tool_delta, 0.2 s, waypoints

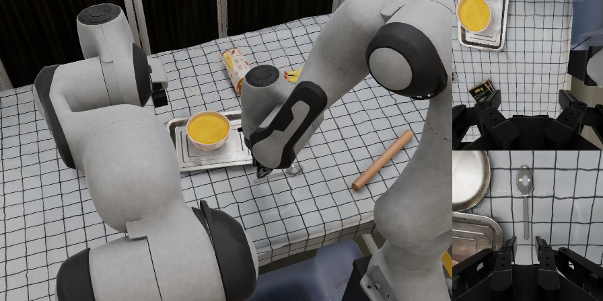R 48 1163 791, 0 100 0, 27 0 -96, 29. L -215 918 695, 1 100 -2, 27 -2 -96, 85. Camera 1225, -2 81 59, 100 3 0

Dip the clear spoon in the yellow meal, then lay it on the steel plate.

R527501512501500497499
